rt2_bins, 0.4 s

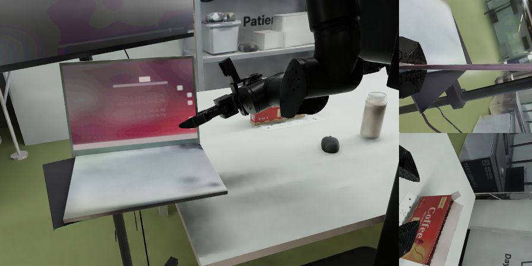R 309 -91 254, 77 54 -34, 58 -81 1, 62. L 230 450 180, 1 96 -29, 96 -10 -27, 5. Camera -593 638 542, 87 -25 -42, -30 -95 -5

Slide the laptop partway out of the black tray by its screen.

0 128 128 128 128 128 128 89 98 94 128 129 127 107 255
